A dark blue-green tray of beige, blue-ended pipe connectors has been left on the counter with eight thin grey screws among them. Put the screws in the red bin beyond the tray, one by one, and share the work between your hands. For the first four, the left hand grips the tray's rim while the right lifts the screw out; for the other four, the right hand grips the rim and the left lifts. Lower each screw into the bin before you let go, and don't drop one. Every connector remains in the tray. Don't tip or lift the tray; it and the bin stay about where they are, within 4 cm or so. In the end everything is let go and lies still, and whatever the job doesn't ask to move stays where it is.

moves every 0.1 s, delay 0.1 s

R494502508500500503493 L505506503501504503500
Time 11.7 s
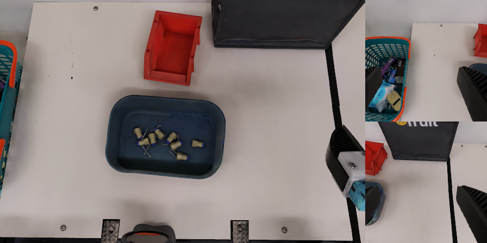C574 R565590271499563578600500501093 L423591277502563578600501497094

R487503517500500507493 L510513505502508507500
R476508531494501512484 L518524509497517511488
R469513542488502514487 L522530512492523512488
R459518547483504515479 L530537513488532514483
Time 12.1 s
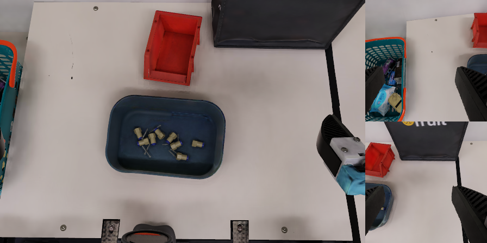C574 R561592275494564577600506503082 L426596278505564576599507487089

R451519548482504516485 L538545513486539514489
R443523544482505515479 L542549509487542514484
R441527540482506513485 L542550504488543512489
R438532532482506511480 L542549499490544510483
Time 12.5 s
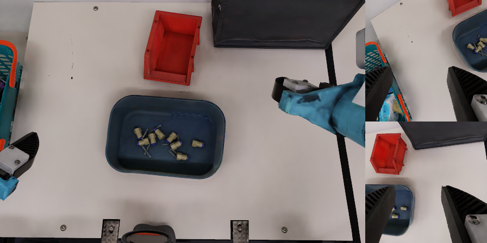C574 R546600290485578560597522495055 L436610281520577560583519448068

R438533527483507509487 L544547496491546507488
R437536520484507507482 L544546491493546504483
R436538516484507506488 L544545487495546502488
R437541510485507504493 L542543483497544499494
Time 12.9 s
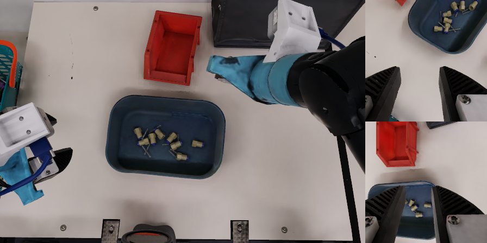C574 R523616301481589541594528481028 L450629278537587531539515409044

R438543505486508503500 L540539481499543497500
R442543499488508501500 L534532482500537495500
R446542496489507501500 L529526483501531494500
R455537495491506500500 L523519486501523494500
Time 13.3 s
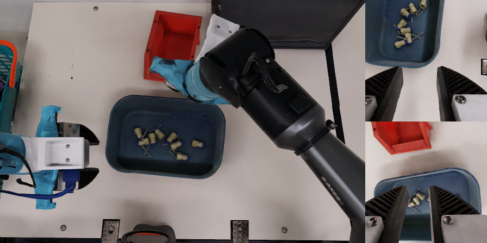C574 R503632301482595526592525469024 L461642272549587508494512401041

R462531496493506500500 L518514488501517495500
R472522497495505500500 L512508493500510497500
R478516498497504501500 L508504496499504498500
R487507500 L505502498
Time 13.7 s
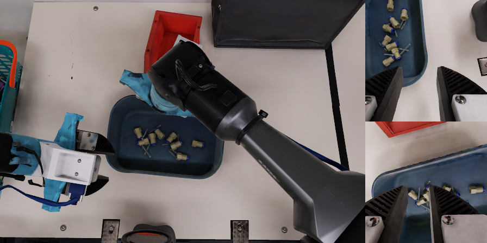C574 R491644299485597518590521463024 L465646269552585500476515404041

R492501501 L504501498
R496498502 L504501498
R497497502 L504501498
R497497502 L504501498
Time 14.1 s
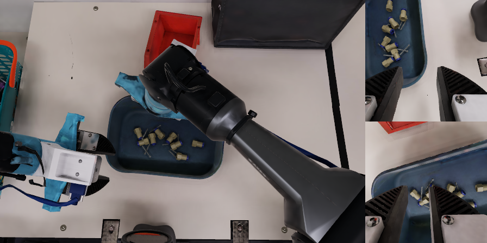C574 R489645299485597517590521461024 L465646269552585500476515404041

R497497502 L504501498
R498497502 L504501498
R498497502 L503501498
R498497502
R498497502
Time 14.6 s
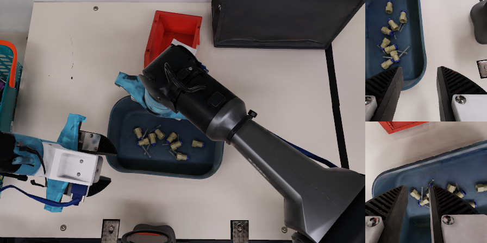C574 R489645299485597517590521461024 L466646269553585499476514404041

R498497502
R498498502
R499499501
hold
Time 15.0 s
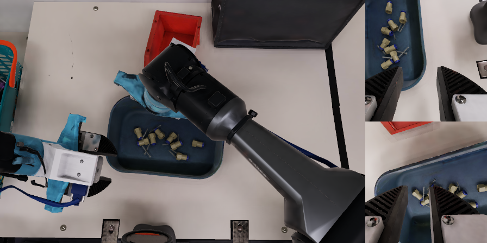C574 R489645299484597518590522461024 L466646268553585499476514404041

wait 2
R499507499498500499500 L503503500
R499514498497501498500 L506507500
R500526497495501495500 L511513499500501500491
R500534496493501493500 L515518499500501500491
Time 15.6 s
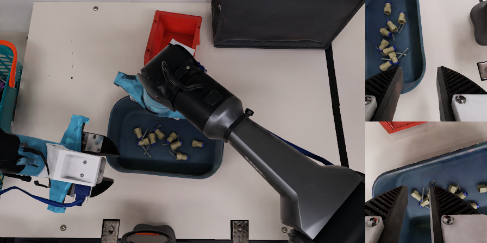C574 R488646299485597517590521461024 L467647268553585498475514404041

R501536497493501493500 L516519499500500500491
R502533497494500494500 L515517500501500500495
R502525498495500495500 L511512500
R501518498496500496500 L508509500
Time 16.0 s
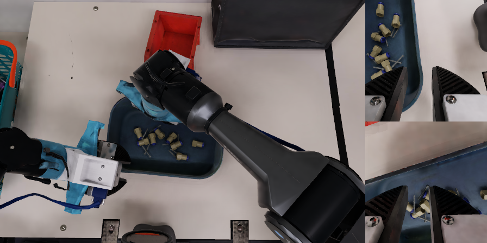C574 R489659298492599509590511458024 L472654267553585498475513404029

R501510499498500498500 L505505501500500500492
R501504498 L502502501500500500492
R502501498 L501500501500500500495
R502501498
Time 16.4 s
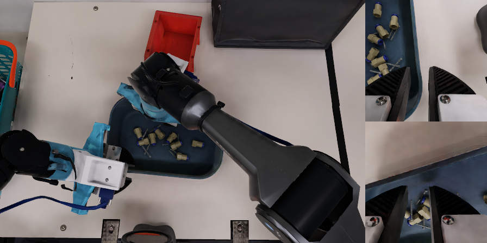C574 R489662299494600507590508458024 L474656267553585498475513404021

R502501498
R502501498
R502501498 L500499501501500500492
R501501498 L500499501501500500492
R501501498 L500499501501500500495
R502501498
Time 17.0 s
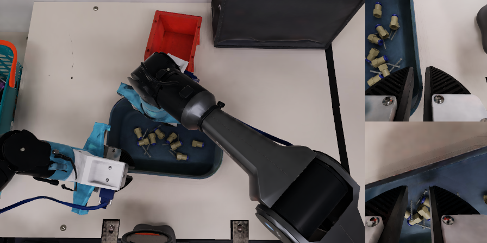C574 R489662299494600507590508458024 L474656267553585498475513404013

R502501498
R502501498
R501501498 L500499500500500499488
R501501498 L500499500500500500488
R502501498
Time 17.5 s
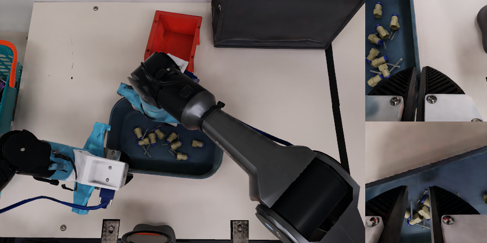C574 R489662299494600507590508458024 L474656267553585498475513404004

R502501498
R502501498
R502501498
R501501498
R501501498
R502501499
R502501499
R501501498
R501501498
R501501498
R502501498
R502501499
R501501499
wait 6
R501506497498502498484
R501511495497503498484
R501513496497503498492
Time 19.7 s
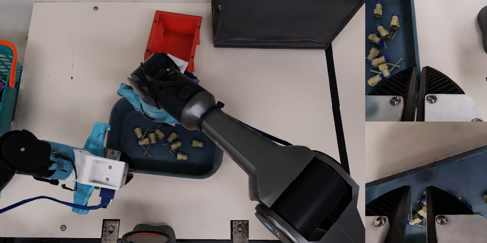C574 R489663298495600507590508457013 L474656267553585498475513404004

R501513498498502498500
R501510499
R501508499
R500505496499500499500
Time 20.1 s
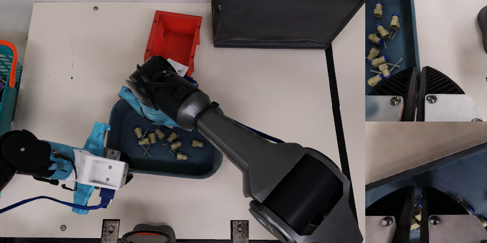C574 R489666297497600504589505455008 L474656267553585498475513404004

R498502494
R498501495500500499529
R500501497500500499529
R501502499500500499517
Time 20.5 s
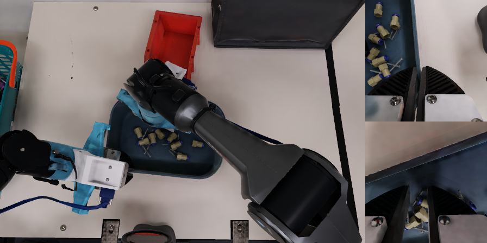C574 R488667296497600504589504456027 L474656267553585498475513404004

R502502500
R501502500500500499488
R502503501500500499488
R502507501500500499493
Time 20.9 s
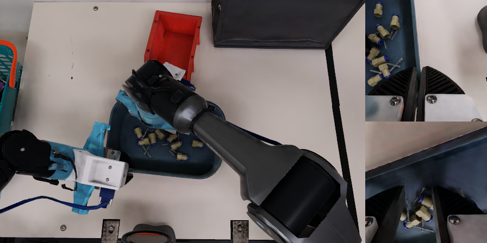C574 R488667296497600504590504456029 L474656267553585498475513404004

R502511501
R502514500
R502515500
R502511500
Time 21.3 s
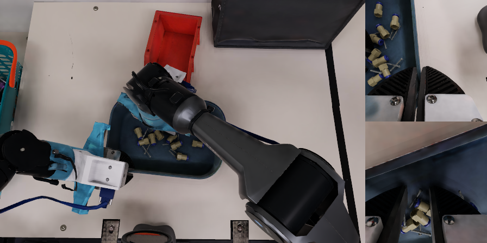C574 R488669295498600503590503456026 L474656267553585498475513404004

R503509500
R503509500
R503509500
R503509500499500499474
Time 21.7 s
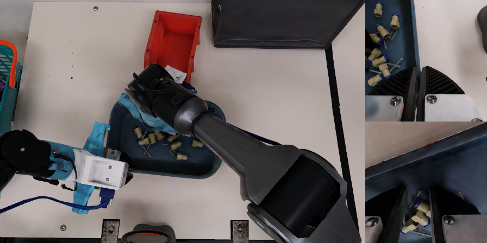C574 R488669295497600504590504456026 L474656267553585498475513404004

R503509499499500499474
R502508500499500499488
R504509498
R504509498
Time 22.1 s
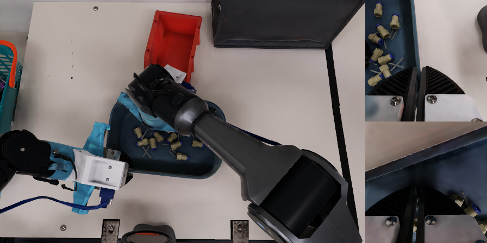C574 R488669295496600505589506455004 L474656267553585498475513404004

R504509498
R504509498
R504509498
R504509498
R504509498
R504509498
R504508498
R504508498
R504508498
R504508498
R504498498500500499497
R503488498
R504469501504496502497
R504451505507492505497
R502444515512478505497
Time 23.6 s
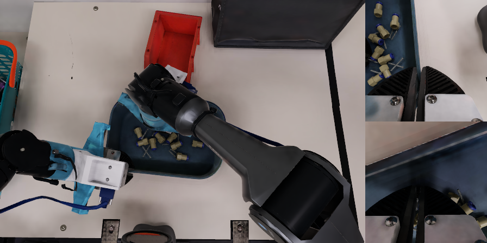C574 R488668295497600504590504456004 L474656267553585498475513404004

R503447523516466503497
R504452533518458501497
R505454540520455501497
R506463548519455499497
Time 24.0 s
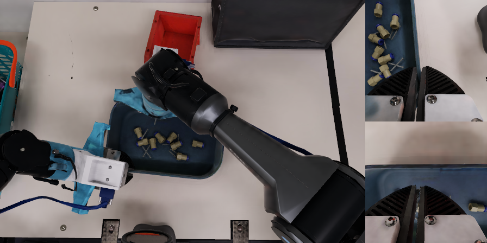C574 R489654299491599513598511487004 L474656267553585498475513404004

R506472552519455497497
R505485556518455494497
R505497558517455490497
R505506562517455489497
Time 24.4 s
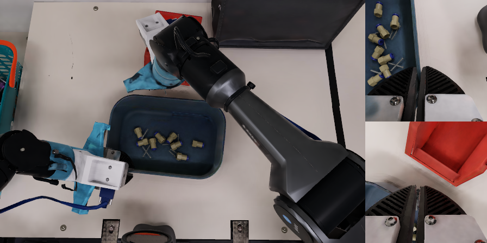C574 R493648316485596523590503544004 L474656267553585498475513404004

R506510564517455488497
R506510560516457489497
R505508554516458489497
R501511544512472494497
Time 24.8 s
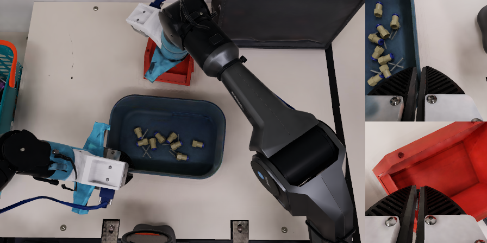C574 R496656332486595526561488578004 L474656267553585498475513404004

R497515537508486497497
R494513528505496501497
R493510520503499502497
R495499513503500502497
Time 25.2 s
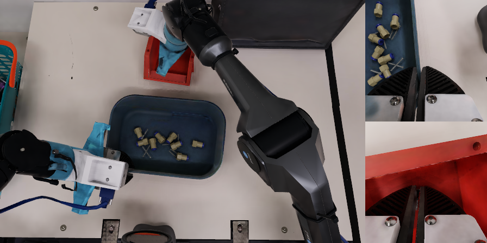C574 R496666343486595528539479590004 L474656267553585498475513404004

R497492510504500502497
R499492506503500501497
R499492506
R499492506
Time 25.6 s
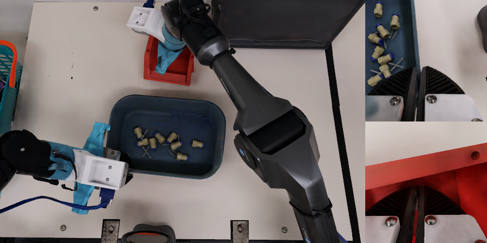C574 R495667345485595529539479590003 L474656267553585498475513404004

R500492506
R500492505
R500492505
R500492505
R500492505
R500492505
R500492505
R500492505
R500493504
R499494504
R500494504
R499494504
R499494504
R499493504
R500494503
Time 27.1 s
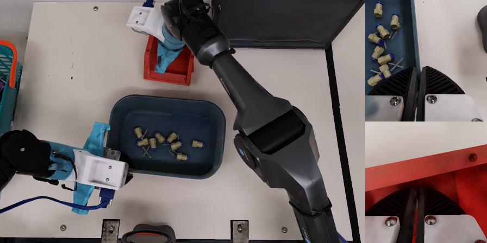C574 R495667345485594529539479589003 L474656267553585498475513404004

R500494503
R500495503
R500495503
R500495503
R500495503
R500495503501500501514
R500495502501500501510
R500495502501500501506
R500496502
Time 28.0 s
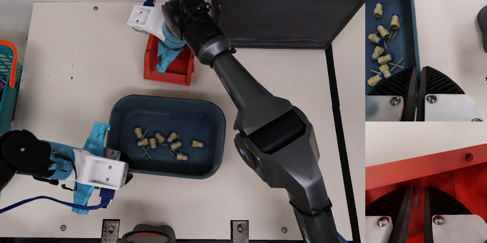C574 R495667346485594530539478589013 L474656267553585498475513404004

R499495502
R499495501
R501485498
R503476494502500501500
R504467482500506503500
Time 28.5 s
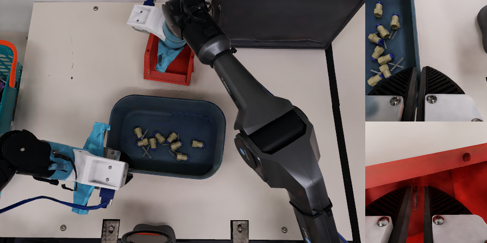C574 R496666346485594530539478589013 L474656267553585498475513404004

R504463471498512505500
R500469461494526509500
R497475454490537511500
R494481447488543513500
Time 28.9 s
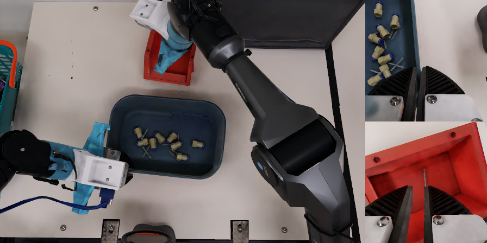C574 R498655337484594530556484581013 L474656267553585498475513404004

R494483444486546513500
R496486443486547513500
R497488444486547513500
R498494444486548511500
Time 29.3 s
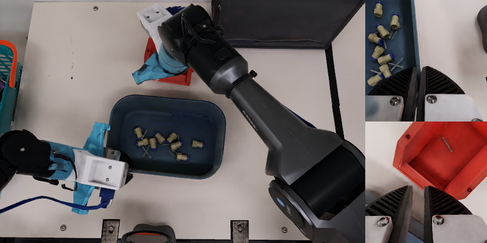C574 R495649319485596525590502543013 L474656267553585498475513404004

R497499445486548509500
R496505447487549506500
R497510448487549503500
R500515448487549501500
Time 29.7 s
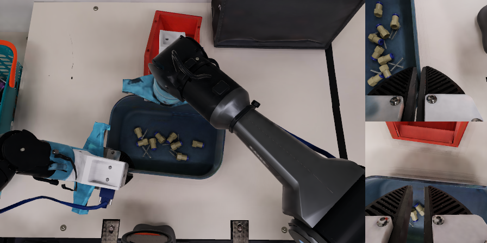C574 R493648302488598519598514489013 L474656267553585498475513404004

R502519448486549501500
R503519452487547500500
R502519456487545500500
R501517463489537499500
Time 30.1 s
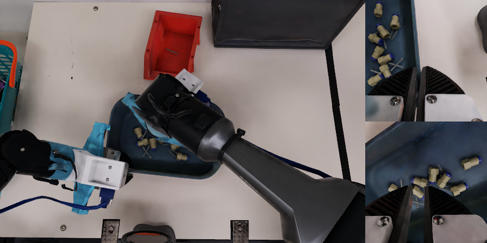C574 R492654287495599510578510438013 L474656267553585498475513404004

R501516468490529499500
R501518478492517497500
R502521485494508495500
R502517491496503496500
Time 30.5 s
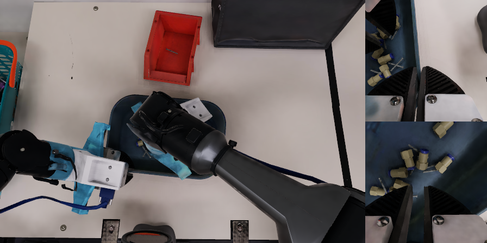C574 R491659279498600503556504417013 L474656267553585498475513404004

R503511493497501497500
R502506494
R502504494
R502504494
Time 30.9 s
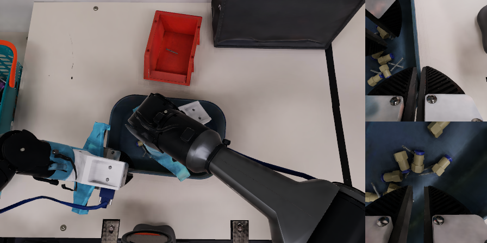C574 R492662279500600501555501417013 L474656267553585498475513404004

R502504494
R502504494
R502504494
R501503495
R500503497
R500502498
hold
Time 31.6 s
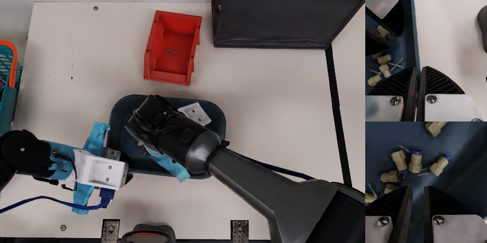C574 R492662278500600501555500416013 L474656267553585498475513404004

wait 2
R501505499498500499500
R502510500496500499500
R502513500496500498500
R501512501497500498500
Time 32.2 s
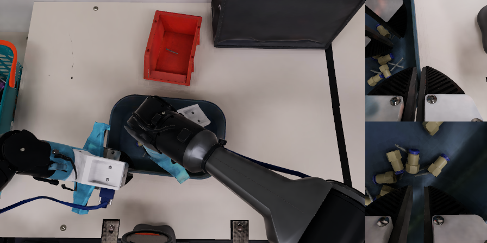C574 R492665277501600498555498416013 L474656267553585498475513404004

R501508502
R500503503
R506499506
R512498507
